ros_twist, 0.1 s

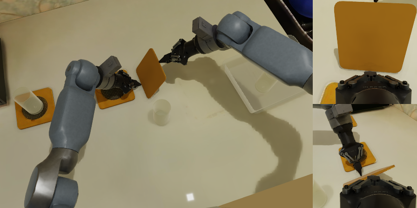R 631 -36 137, 20 68 -70, 96 -28 1, 0. L 618 52 9, 17 -59 -79, -96 -26 -1, 0. Camera 128 82 976, 38 -8 -92, -20 -98 0

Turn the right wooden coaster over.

right_twist: {linear: {x: -0.011, y: 0.075, z: 0.024}, angular: {x: 0.00, y: 0.00, z: 0.00}}
right_gripper: {position: 0.000}
left_twist: {linear: {x: 0.000, y: 0.004, z: -0.006}, angular: {x: 0.00, y: 0.00, z: 0.00}}
left_gripper: {position: 0.000}
